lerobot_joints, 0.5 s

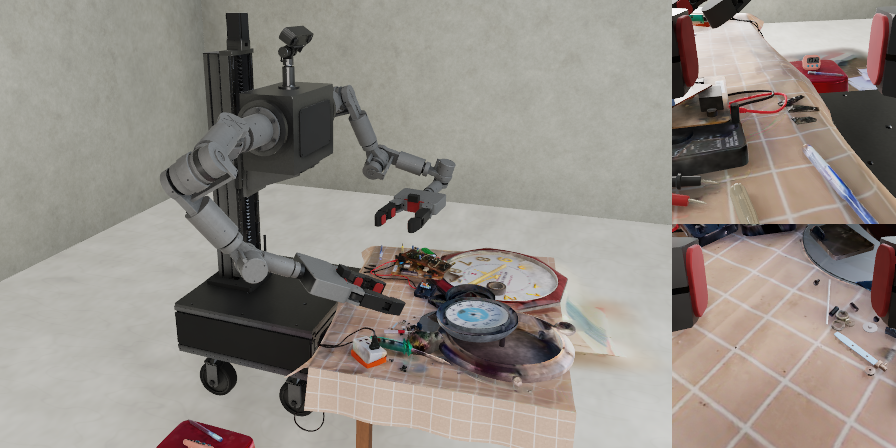R joints -31 16 -28 -100 63 -28 0, 513 -288 68, 66 62 -43, 67 -74 -3, 106. L joints -106 -68 98 -58 -106 102 107, 395 162 124, -14 -99 -8, -99 15 -5, 106. Torso joints 316. Base. Camera 954 -1797 861, -35 87 -34, 93 37 0
{"right_j1.pos": -31.4, "right_j2.pos": 16.5, "right_j3.pos": -28.4, "right_j4.pos": -100.4, "right_j5.pos": 62.8, "right_j6.pos": -28.1, "right_j7.pos": -0.2, "right_grip.pos": 100, "left_j1.pos": -106.1, "left_j2.pos": -67.5, "left_j3.pos": 97.6, "left_j4.pos": -58.4, "left_j5.pos": -106.4, "left_j6.pos": 102.0, "left_j7.pos": 107.2, "left_grip.pos": 100, "t1.pos": 315.6, "forward.pos": 0.0, "left.pos": 0.0, "turn_left.pos": 0.0}

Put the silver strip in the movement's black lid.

{"right_j1.pos": -68.1, "right_j2.pos": 32.1, "right_j3.pos": -14.7, "right_j4.pos": -111.1, "right_j5.pos": 107.5, "right_j6.pos": -63.5, "right_j7.pos": -55.8, "right_grip.pos": 100, "left_j1.pos": -106.1, "left_j2.pos": -67.5, "left_j3.pos": 97.6, "left_j4.pos": -58.4, "left_j5.pos": -106.4, "left_j6.pos": 102.0, "left_j7.pos": 107.2, "left_grip.pos": 100, "t1.pos": 315.6, "forward.pos": 0.0, "left.pos": 0.0, "turn_left.pos": -0.1}
